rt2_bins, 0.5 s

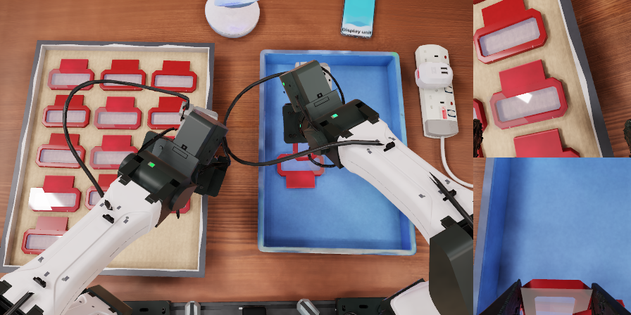R 357 -104 102, 46 1 -89, 5 -100 1, 45. L 279 117 119, 47 3 -88, -31 -93 -19, 91. Camera 35 22 888, 30 0 -95, -1 -100 -1

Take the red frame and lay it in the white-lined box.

0 126 149 135 178 116 72 169 142 123 132 76 117 181 0
